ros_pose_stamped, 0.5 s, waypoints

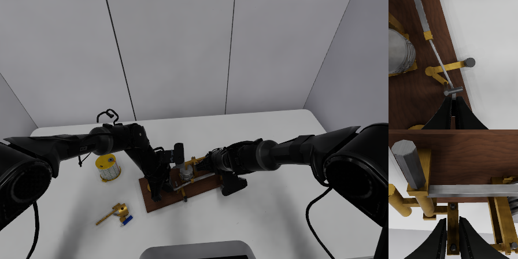R 403 -89 76, 60 21 -77, -31 95 2, 10. L 331 43 60, -6 -35 -94, -100 1 6, 3. Camera -36 -13 635, 73 -4 -69, -7 -100 -1
right_pose: {position: {x: 0.4035, y: -0.0893, z: 0.0761}, orientation: {x: -0.144, y: 0.930, z: 0.064, w: 0.333}}
right_gripper: {position: 0.0102}
left_pose: {position: {x: 0.3308, y: 0.0431, z: 0.0599}, orientation: {x: 0.696, y: -0.695, z: 0.102, w: 0.146}}
left_gripper: {position: 0.0029}

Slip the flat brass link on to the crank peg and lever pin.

right_pose: {position: {x: 0.4005, y: -0.0901, z: 0.0771}, orientation: {x: -0.145, y: 0.930, z: 0.063, w: 0.333}}
right_gripper: {position: 0.0252}
left_pose: {position: {x: 0.3310, y: 0.0432, z: 0.0596}, orientation: {x: 0.696, y: -0.696, z: 0.102, w: 0.146}}
left_gripper: {position: 0.0000}
